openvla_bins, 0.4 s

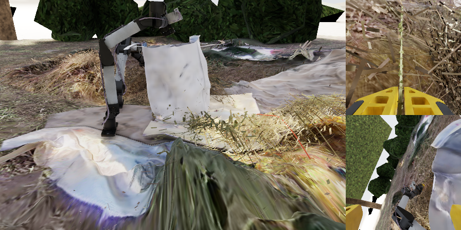R -29 -506 1862, 26 -27 93, 40 90 15, 86. L -169 -388 2734, 69 44 57, 70 -23 -67, 4. Camera 628, 1 -96 -29

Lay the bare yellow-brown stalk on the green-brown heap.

128 128 128 128 128 128 235 128 128 128 128 128 128 0
